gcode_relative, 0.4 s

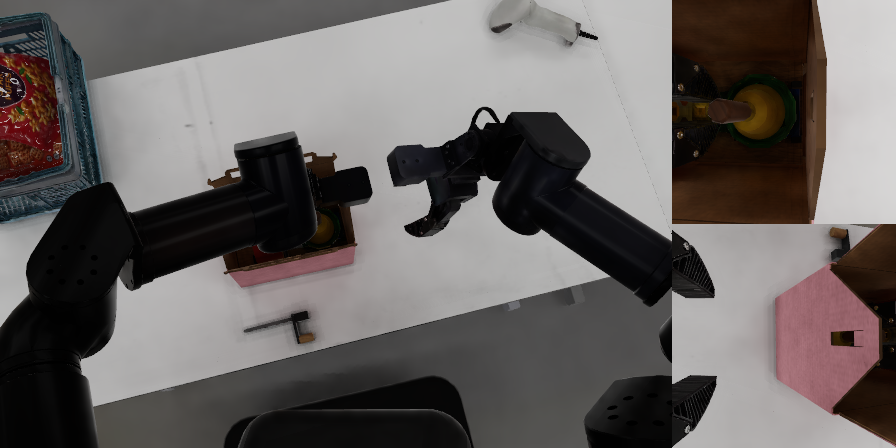R 409 -195 100, 1 42 -91, 100 -3 0, 69. L 416 0 85, 0 0 -100, -100 3 0, 16. Camera 140 -7 1170, 24 -6 -97, -25 -97 0

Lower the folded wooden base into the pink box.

T1 G91 G1 X0.0 Y0.0 Z0.0 A0.0 B0.0 C0.0 S69.7
T2 G91 G1 X-0.2 Y0.5 Z-9.5 A-0.1 B0.1 C0.1 S0.0
